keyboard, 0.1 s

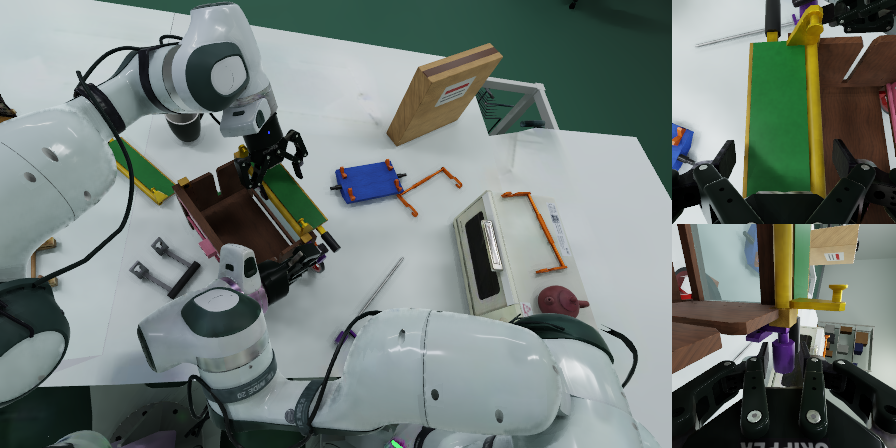R 87 653 245, 72 38 59, 30 -92 24, 36. L 6 641 389, 37 85 -38, -77 6 -63, 87. Camera 868, 17 89 43, 98 -19 0

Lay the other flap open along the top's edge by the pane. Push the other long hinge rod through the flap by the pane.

L> a9 r11 w5 j1
